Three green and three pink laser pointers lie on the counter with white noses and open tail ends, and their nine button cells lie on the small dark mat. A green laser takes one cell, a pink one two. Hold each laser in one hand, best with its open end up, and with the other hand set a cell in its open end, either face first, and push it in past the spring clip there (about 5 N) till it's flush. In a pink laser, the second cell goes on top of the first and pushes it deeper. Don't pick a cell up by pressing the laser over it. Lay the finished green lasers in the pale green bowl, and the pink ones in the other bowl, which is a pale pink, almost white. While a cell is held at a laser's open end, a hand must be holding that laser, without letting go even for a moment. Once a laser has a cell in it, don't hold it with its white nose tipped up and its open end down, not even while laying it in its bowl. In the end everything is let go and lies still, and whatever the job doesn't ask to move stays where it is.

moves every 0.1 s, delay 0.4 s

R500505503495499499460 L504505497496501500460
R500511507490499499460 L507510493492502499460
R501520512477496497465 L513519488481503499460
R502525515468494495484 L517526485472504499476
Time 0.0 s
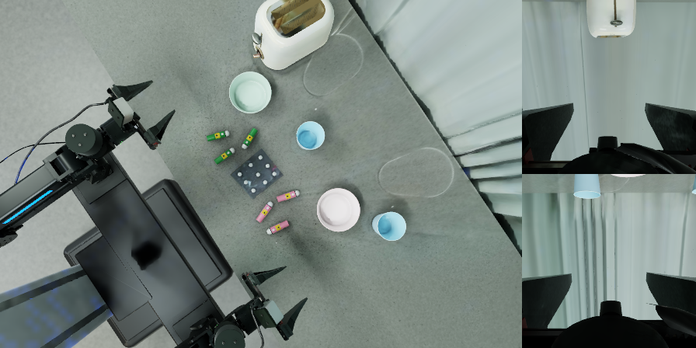C587 R518723205582514556443499582083 L442718308581503559441500581084

R502526517458488493494 L520529482461504499488
R502524518452483492500 L522527481454502498500
R502524517449477493500 L523526479449500500500
R501525515448473494500 L522525479447498502500
R500527514449467496500 L521524479446493506500
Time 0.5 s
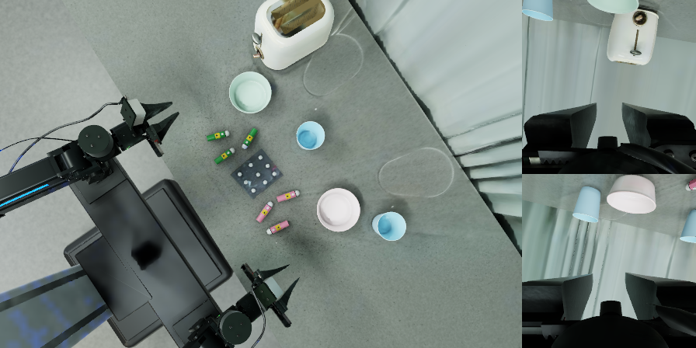C587 R518735210576536554436532570035 L449728301584524548446528580027

R498528514451463498500 L519526479446490509500
R497528514454458501500 L518526480448487514500
R496528513456455504500 L517527480449485518500
R495528512460452507500 L517527480452482522500
R494528511463450509500 L516528480454481525500
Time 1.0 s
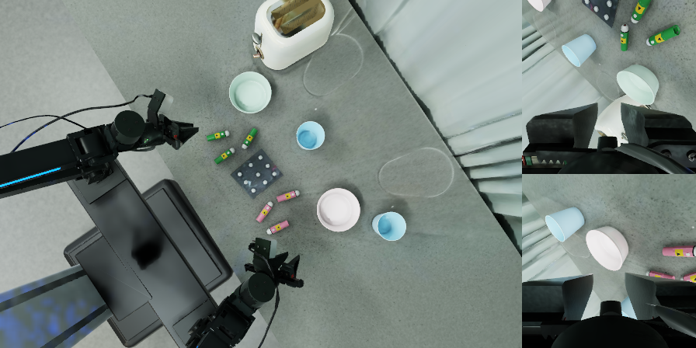C587 R519748217559571539425566493035 L459739292578560517438572531026

R493530511468447512500 L516530478459479529500
R492531510471445515500 L516531477462479532500
R491530509476448516500 L516534476470482529500
R491529508481452517500 L516536476478485524500
R491527506487460513500 L516534478488492515500
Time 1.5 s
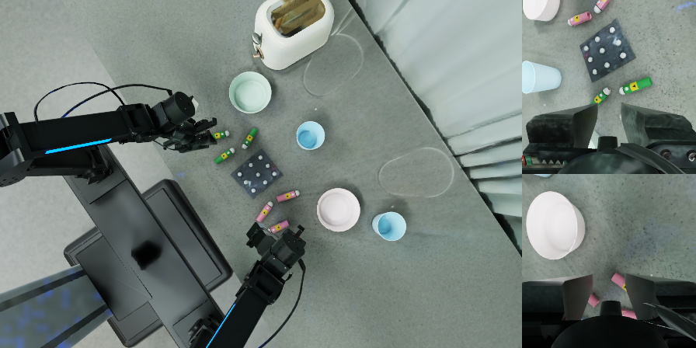C587 R520760222528594517459528413035 L469752285551583479417542463026

R491525505491467510500 L516531481495496507500
R492520505495480507500 L512523487499498502500
R493517504498490505500 L509517492
R494510501499496503500 L504510498
R495506500499499503500 L500506500
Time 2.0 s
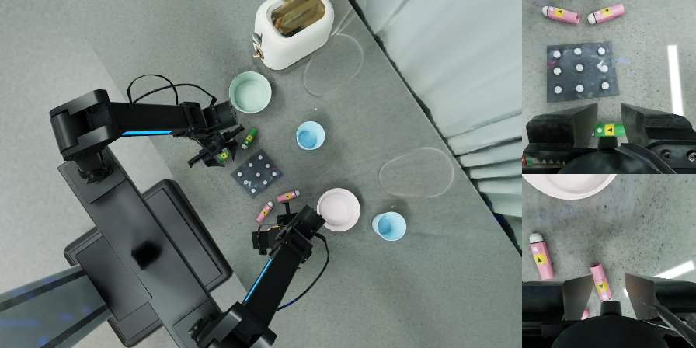C587 R520772228504600501523500403035 L479767275530587460419501442026

R494504498498500503500 L498504501
R494503497498500503500 L497504501
R494503497498500503500 L497504501
R494503497498500503500 L496504501
R494502498 L497503500
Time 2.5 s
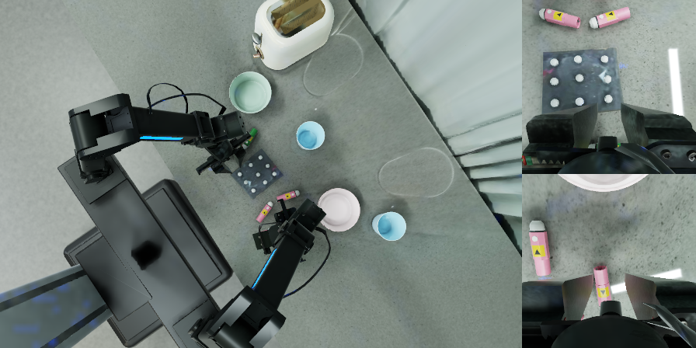C587 R520776230503600500531500405035 L482771273532586460420502441026

R496501498 L498502500
R498501499 L498501500
hold
hold
hold
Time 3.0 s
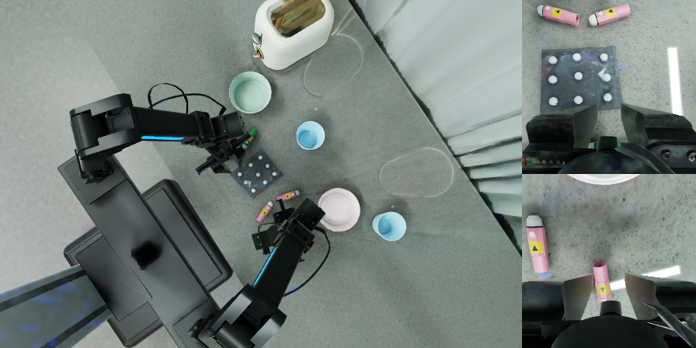C587 R519776229500600499531499405035 L482771273530587460420501440026

hold
R499500509 L503501497503500503500
R499500518 L506502494507500505500
R497500534 L508504492515500511500
R496500544 L507506493521499516500
R495501542 L502508497523499517500
R496502534 L496510501522498517500
R498505520 L494510505518498514500
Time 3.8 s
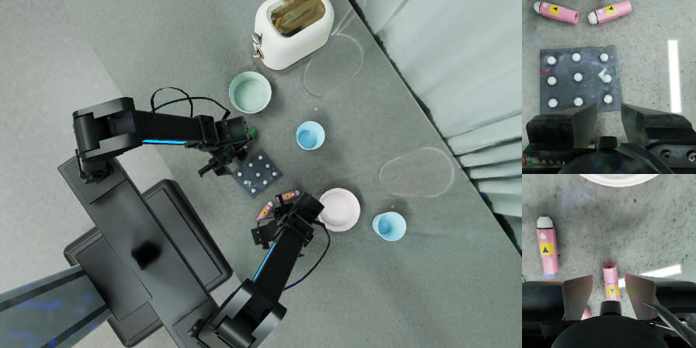C587 R519776236500600499531499405035 L484772271525592469419501441026

R499507512 L495509505515499511500
R500511504 L496509504508499506500
R501514501 L497510502504499503500
R501510501 L498507501
R501504500 L499504501
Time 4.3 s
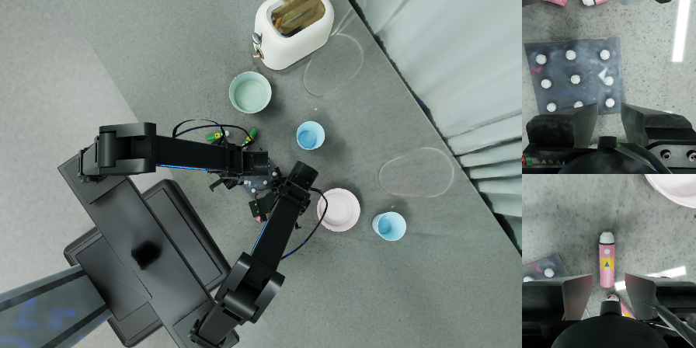C587 R517778251500600499531499405035 L486776269505600497419502442026

hold
hold
hold
hold
hold
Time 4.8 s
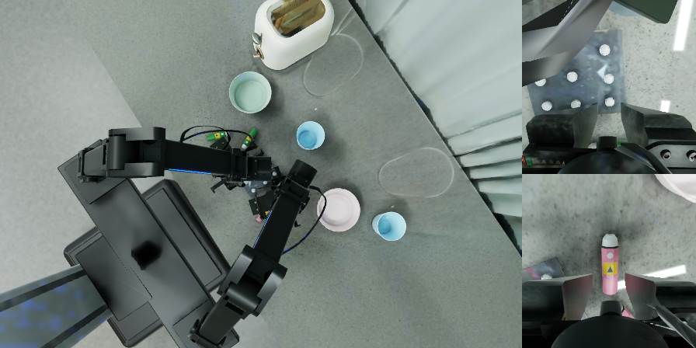C587 R517781251499600499531499405035 L485778269501600502419502441026

hold
L499502500
L500503500
L500504500
L500504500
L500504500
L500504500
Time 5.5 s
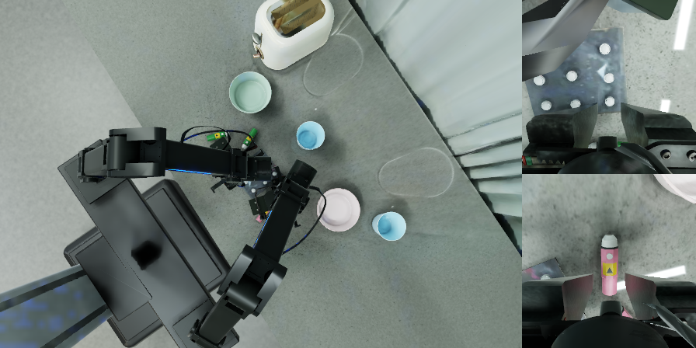C587 R517782251500600499531499405035 L485779269500600502419502441026

L500504500
L500504500
L500504500
L500504500
L500504500
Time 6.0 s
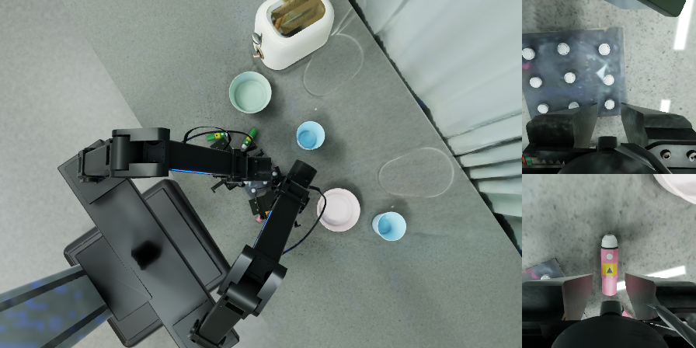C587 R517782251500600499531499405035 L485781269500600502419502441026

L500500500
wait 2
L500499500
hold
R500502500
R500503500
R500504500
R500506500
R500506500
R500506499
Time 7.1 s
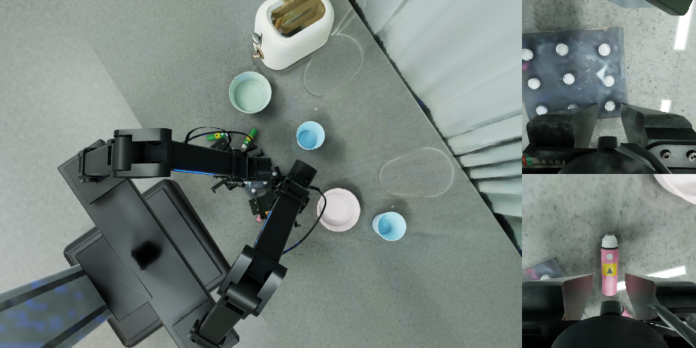C587 R517782251500600499531499405035 L485782269500600503419502441026

R500506500
R500506500
R500506499
R500505499
R500506499
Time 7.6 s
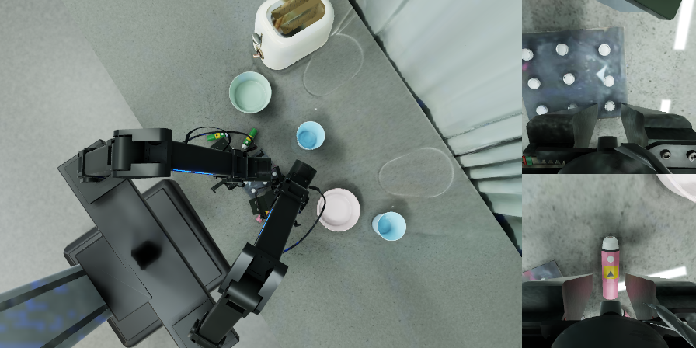C587 R517784251500600499531499405035 L485782269500600503419502441026

R500500500
hold
hold
hold
R500499500 L500499500
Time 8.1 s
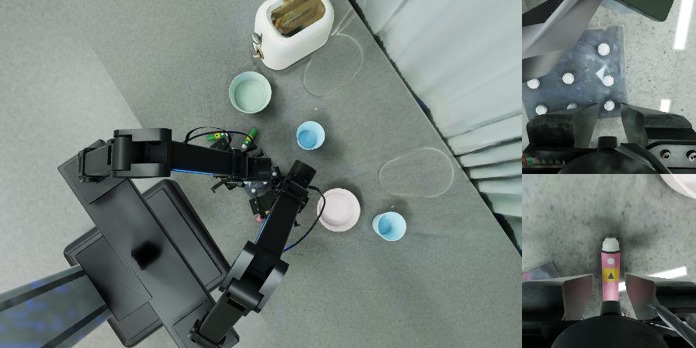C587 R517784252500600499531499405035 L485782269500600503419502441026

R500498499 L500497500
L500498500
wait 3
R500499501501500500466 L500500500500500500474
R500499501501500500466 L500500500500500500474
R500500500500500500480 L500500500500500500487
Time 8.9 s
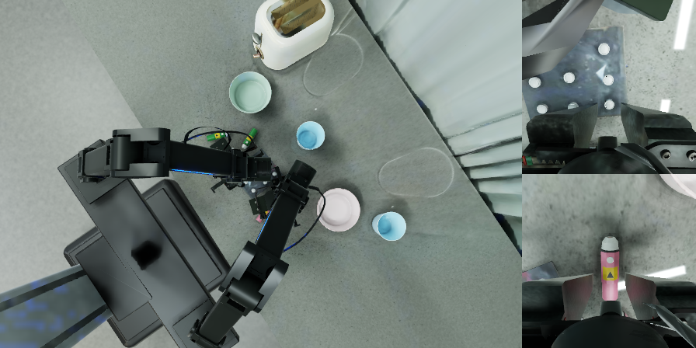C587 R517784251500600498531499405035 L485781269500600503419502441026

R500501500500500500484 L500500500500500500491
R500501500500500500484 L500500500500500500491
R500501500500500500484 L500500500500500500491
R500501500
R500500500
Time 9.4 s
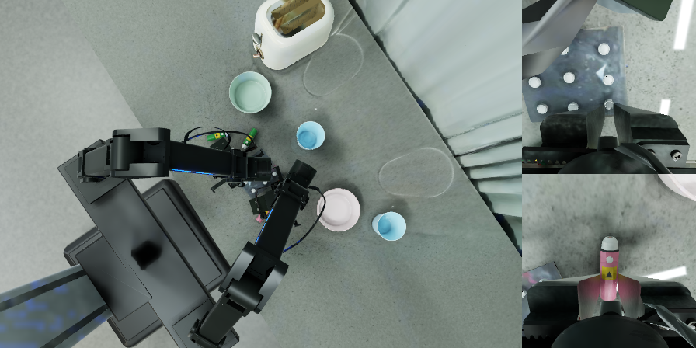C587 R517784252500600499531499405018 L485781269500600503419502441010

R500492499
R499484499
R499475497503511502490 L501491500
R500470495507522503490 L502482499
R499468494515536509490 L510467496494500496491
R499469494521544514490 L517457494488500492491
R500471496525547520490 L527449491482500488491
R500471497526546524490 L533447488479501486491
R498473501527543529490 L535451484479501485491
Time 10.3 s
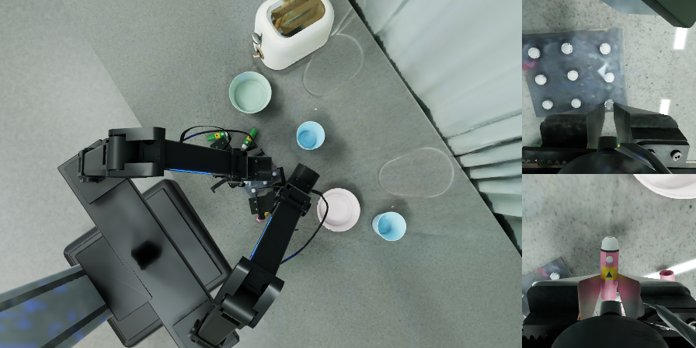C587 R517775250498600505515506401018 L485776269501600501419502441010

R497473504527541533490 L534457482479501486491
R495476507525535535490 L530468481484501489491
R495478510524530534490 L528477480488501491491
R494482513522520528490 L520490483493500496491
R494484515521513522490 L515497485497500498491
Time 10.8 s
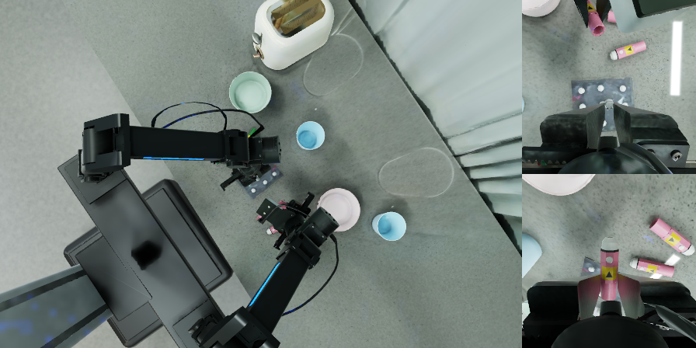C587 R515762245483584552434529430018 L501751264523593470420501440010

R494488515516506512490 L509500492
R495491514511502506490 L505500497
R498493510507500501490 L504500500
R499495506504500501490 L504500501
R500496503 L503500501
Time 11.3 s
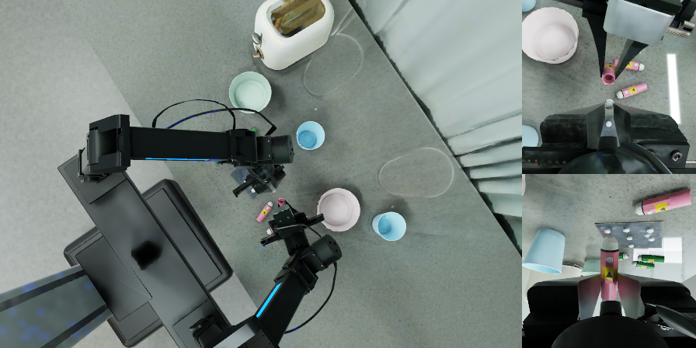C587 R511757249475555580408512463018 L508745257529587461419500441010

R499496503 L503500501
R499496503 L503500501
R499496503
R500496502
R500498501
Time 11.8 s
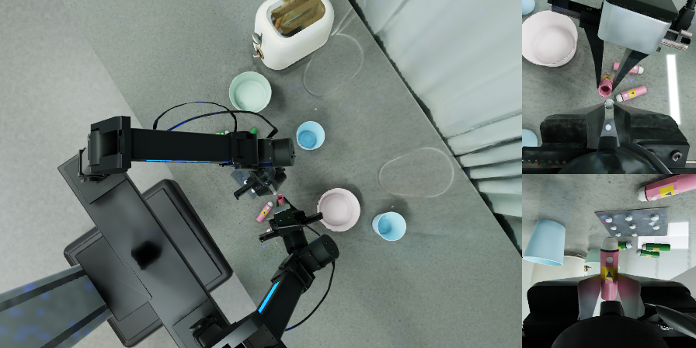C587 R511756251475551582407512464018 L509745256529587461419500441010

hold
hold
hold
hold
L504500495
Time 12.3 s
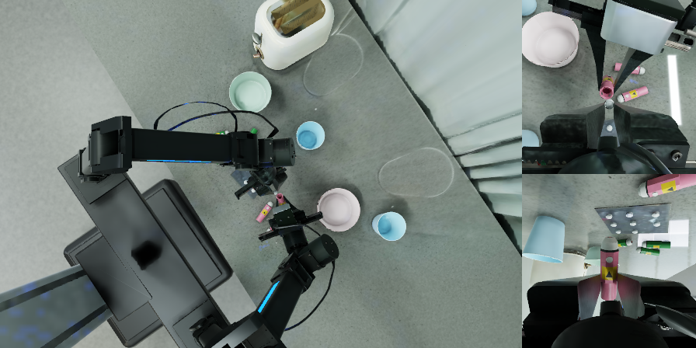C587 R511756251474550583408513464018 L509745257529587461420500441010

L508500490
L505503492
L501506495
L500507499
L499508500
L499507498
L500504497
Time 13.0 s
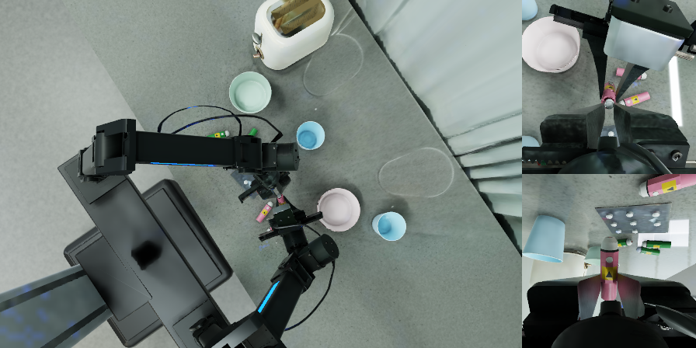C587 R511756251474550583408513464018 L512746254530587461420501441010

L500502496
L501502496
L502502495
R499499501 L502501494
R498498501 L501501495
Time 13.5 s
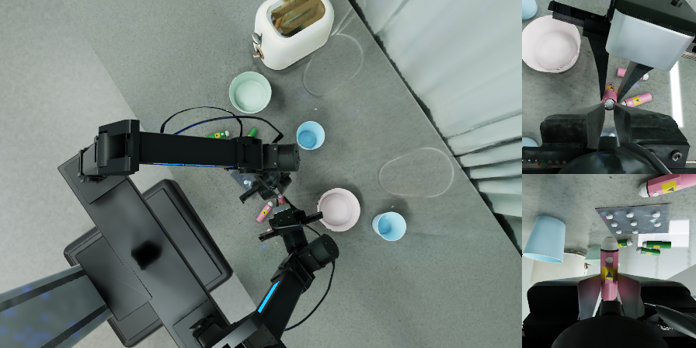C587 R511756251475550583408513464018 L512747254530587461420501440010

R498498501 L500501496
R498498501 L500501496
R498498501 L501501495
R498498501 L501501496
R498498501 L501501496
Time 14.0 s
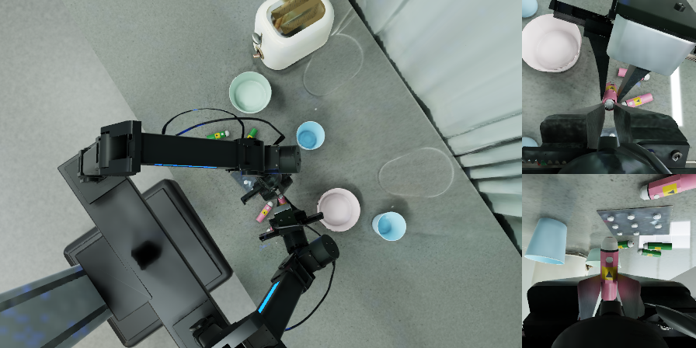C587 R511756251475551582407513464018 L513748254530588462420501440010

R498497501 L501500496
R498497501 L501500496
R498497502 L498501499
R498497502 L495503502
R498498501 L495501503
R499498501 L496500502
R500498501 L496501502
L497501502
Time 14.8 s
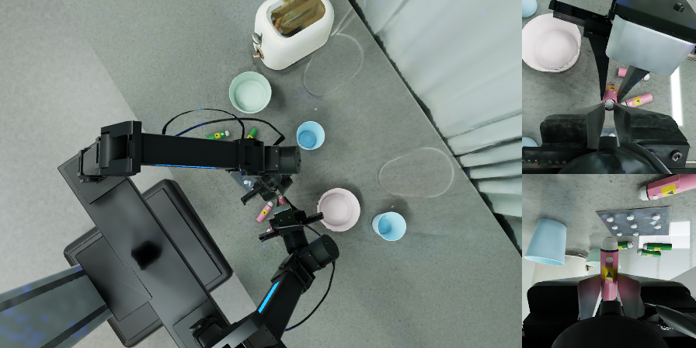C587 R511756251475551582407512464018 L512748254530587462420501440010

L497502502
L497502502
L497502502
L497502502
L498502501
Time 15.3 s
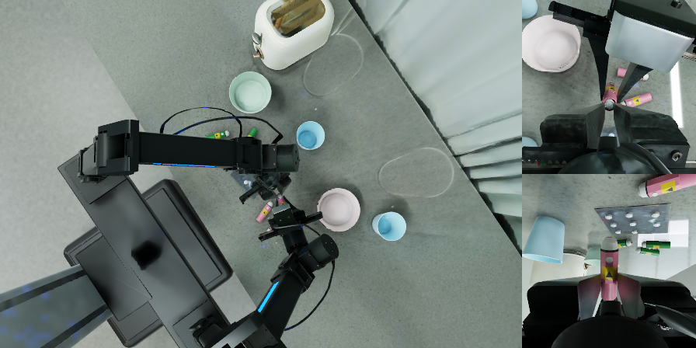C587 R511756251474550583408512464018 L512747254530587461420501440010

L498502501
L498502501
L498499502500500501514
L498496503500500501506
L498495502496500499500
R503501499 L498493500493500496500
R503502499 L499493499488500492500
R504503498 L500493499486500490500
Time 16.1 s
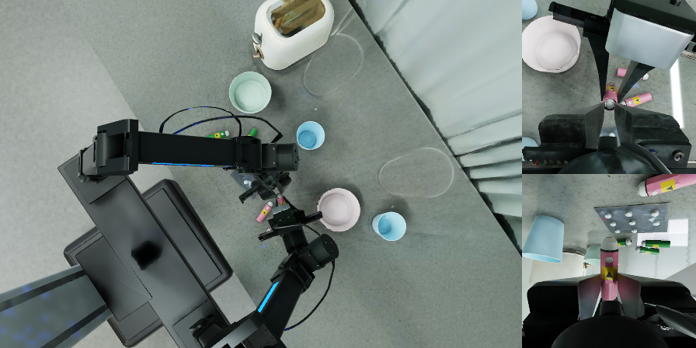C587 R510755252473549583408512463018 L512747255531587461420501440018

R503504498498501499490 L503492498486501489500
R503504498 L505491497487501489500
R502505498 L505491496491501493500
R501505498 L504491496495501496500
R500505498 L504492497497500497500
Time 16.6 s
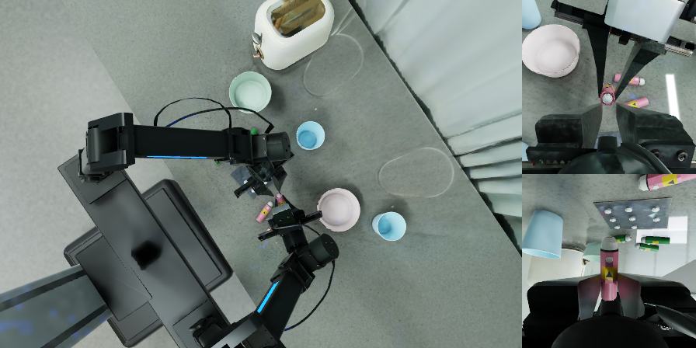C587 R510754252473548583408513463018 L510747256538577448420499440016

R500504498 L504492498498500498500
R500503498 L503492498
R499502498 L503492498
L503493499
L503494500
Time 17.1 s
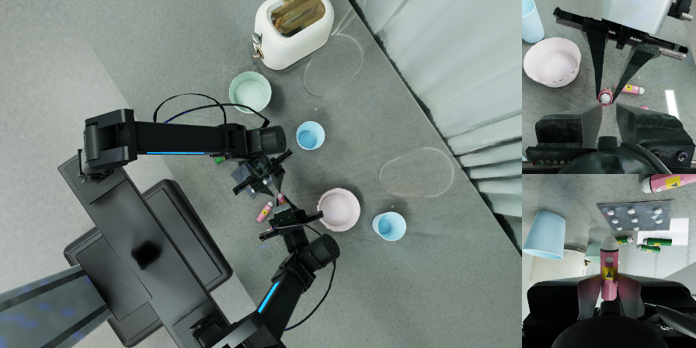C587 R511755252474549583408514463018 L510747255541572444420499440016

L502497500
hold
hold
hold
L501500498500500499491
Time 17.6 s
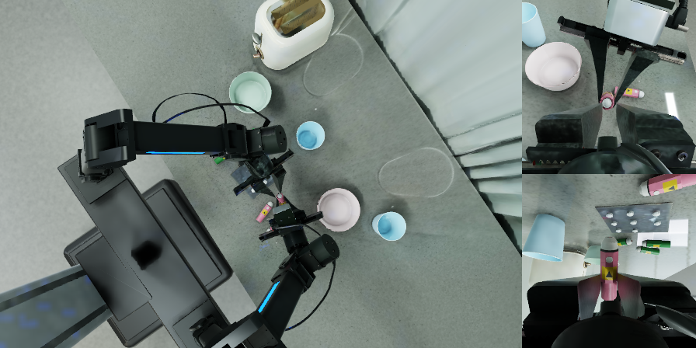C587 R511755251474550583408513463018 L510745255542570442420499440016

L502501497500500499491
L502503497
L501506497
L500508498
L500509499
L500514497
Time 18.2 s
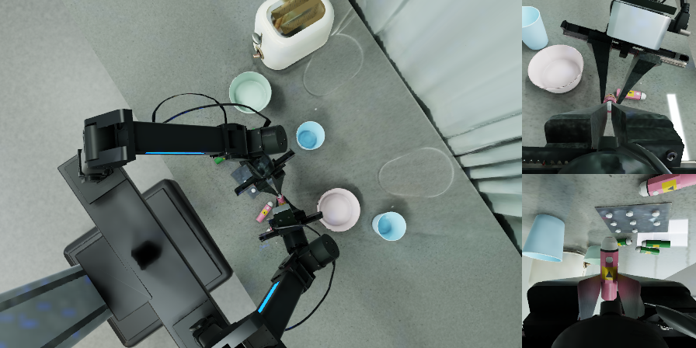C587 R511755251474550583408513463018 L511745255543569442420500440004

L501519496
R499498502 L501523494
R497495504503498500490 L500526494
R497493504503498500490 L498520496501500503500
R495490506505497501490 L496516497502500503500
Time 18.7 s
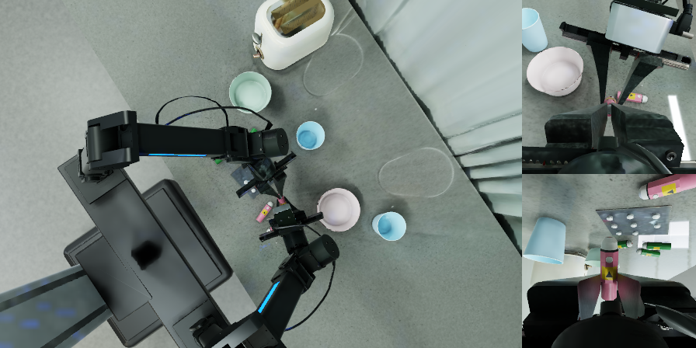C587 R512757250476552582407513465018 L513747253544568442420501440004

R494489506506496502490 L495514498502500504500
R494488507506496501490 L495514498503500504500
R494488507506496501490 L495514498503500504500
R493489506506496501490 L495514498503499504500
R493489506506496502490 L495514498502499504500
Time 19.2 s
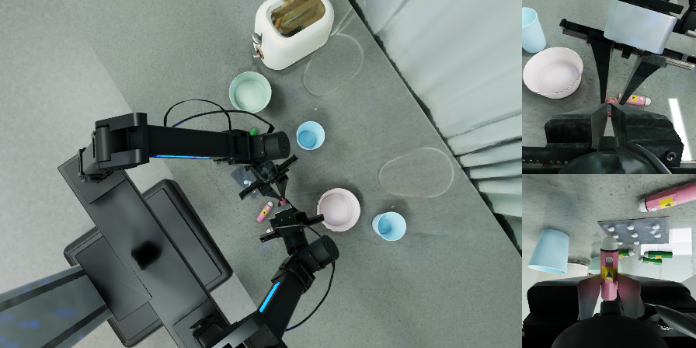C587 R512759250478555581407512466018 L514750252544567441420500440004

R494489507506496502490 L495514498503500503500
R493489506506496502490 L492499504503500503500
R493489506506496502490 L490484510503500503500
R495491505505497501490 L488479513502500503500
L490481513
R505509496495503499490 L485494518505500504500
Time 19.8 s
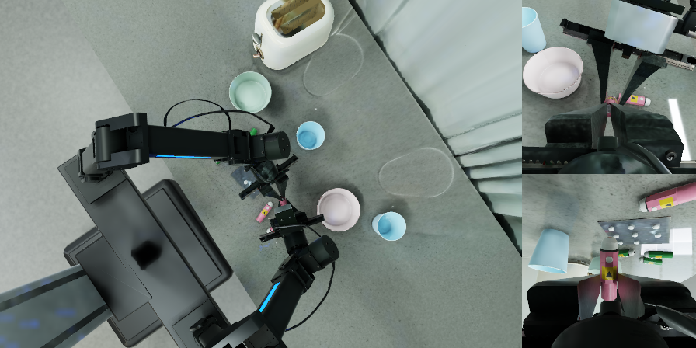C587 R512758250477554581407512466018 L514749252544567441420500440004

R507512495493505499490 L480505525508500506500
R507511495494504499490 L476530529512500508500
R505507497496503499490 L474550529514500510500
R503504498 L475561525514501510500
R502501499 L479561523513501508500
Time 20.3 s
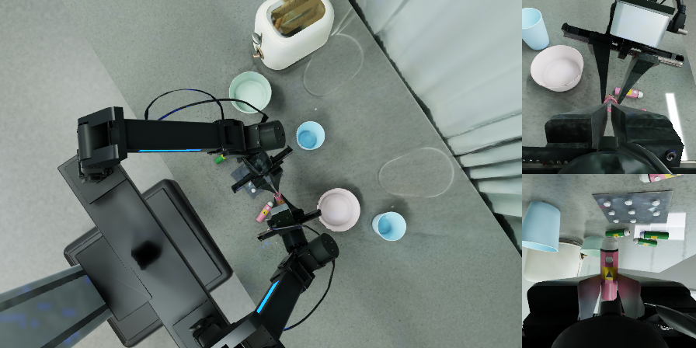C587 R510754252472547584409513462018 L508742259541572444420499440004

L484551520509501505500
L487542518505500503500
L491530513503500501500
L493522509
L496512505
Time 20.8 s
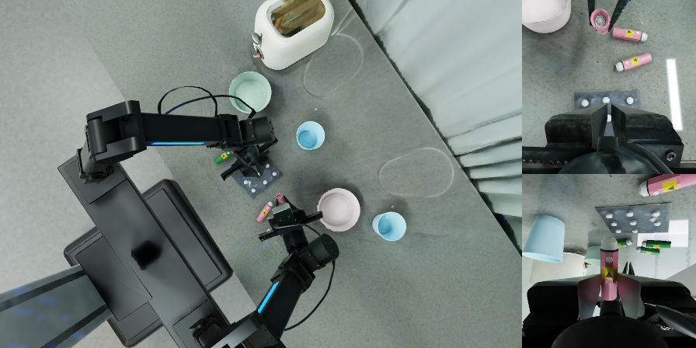C587 R511755251474550583408513463018 L498765269530585458420499440004

L496507504
L496505503
L495505502
L495505502
L497503502
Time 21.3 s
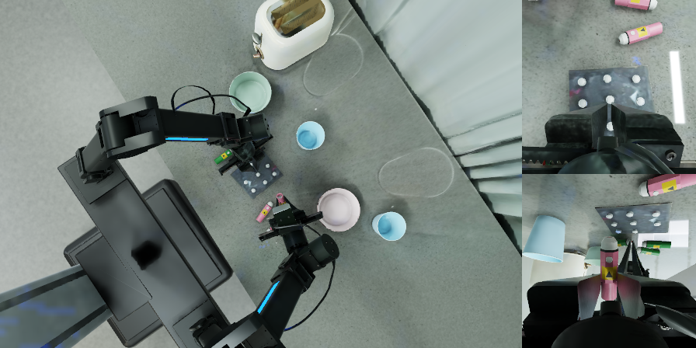C587 R511755251474550583408513464018 L497773272531586459420501440004

L498502502
L498501501
hold
hold
hold
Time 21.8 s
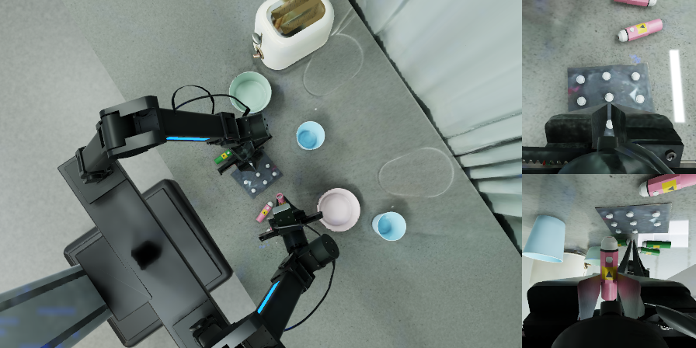C587 R511755251474550583408513464018 L496774273530586460420500440004

hold
L503501496504500503523
L505502493507500505523
L507503491515500510512
L507505492521499515500
L503507496524499517500
L497509500522498517500
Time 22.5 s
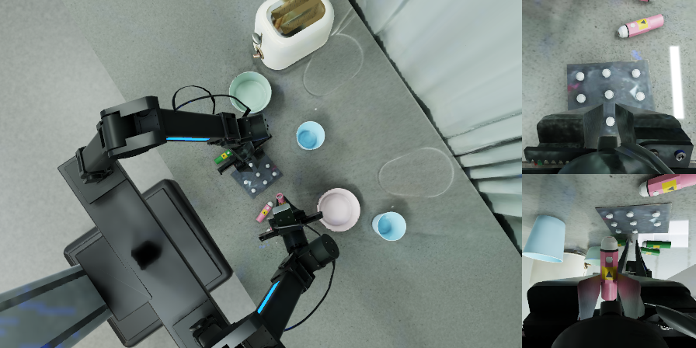C587 R511755251474550583408513464018 L496774272527589464419501441025

L495509504518498514500
L496508505514498511500
L497508503508498506500
L498509501504499502500
L499506501
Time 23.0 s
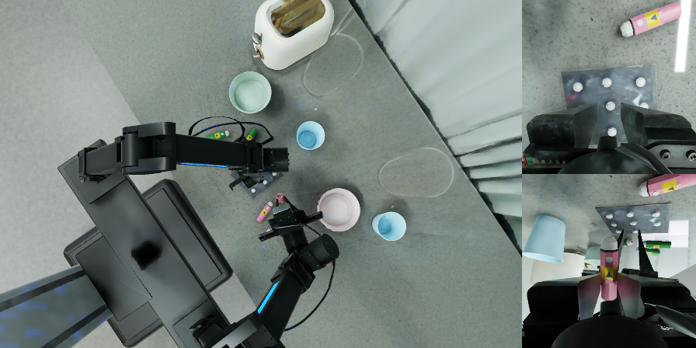C587 R511755251474550583408513464018 L499778268506600495418502442026

L500503501
hold
hold
hold
L500501500500500501474
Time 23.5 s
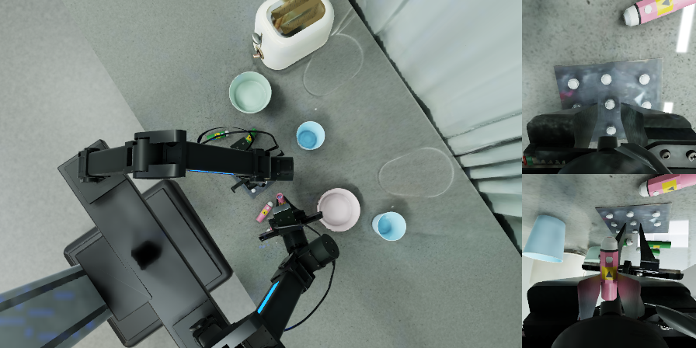C587 R511755251474550583408513464018 L498781269501600502419502442026

L500501500500500501474
L500499499500500500487
L501499499500500500491
L501499500500500500491
L501499500500500500491
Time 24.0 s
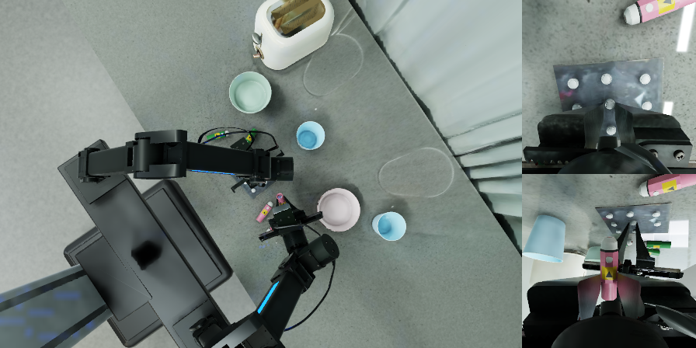C587 R511755251474550583408513464018 L498781269500600502419501442009

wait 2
L500492500
L500485500
L503469497495500496491
L507457495489500492491
L510448490482500488491
L510445489478500486491
L512449484477501485491
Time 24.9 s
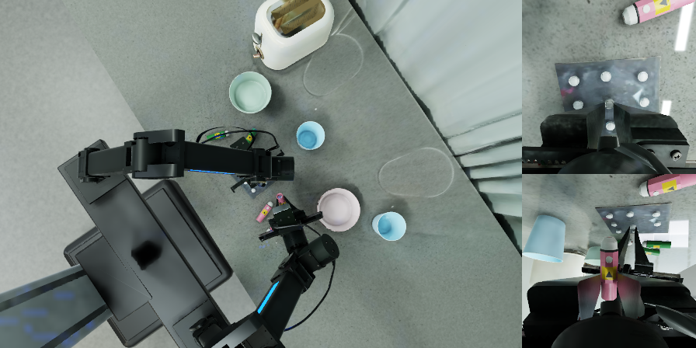C587 R511755251474550583408513464018 L499776269501600501419502441009

L514454482478501485491
L515467479482501488491
L516475478486501490491
L514487481492501495491
L514491484496500497491
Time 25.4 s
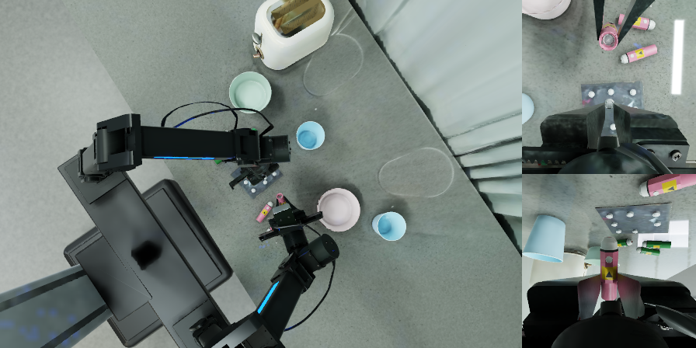C587 R511755251474550583408513464018 L504752265522593471420501440009

L509496490
L503498495
L502498498
L502498499
L503498499
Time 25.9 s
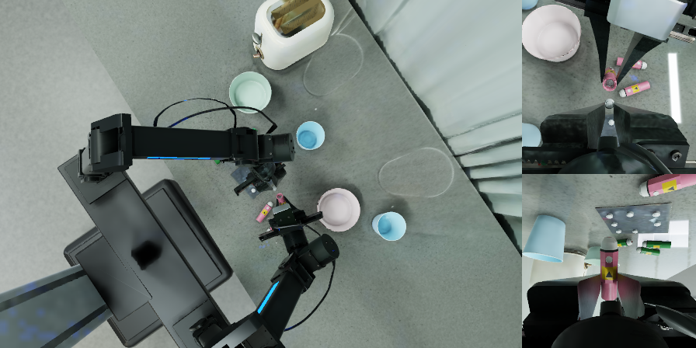C587 R511755251474550583408513464018 L509746258529588461420500440009

L503498499
L502498499
L501498499
hold
hold
hold
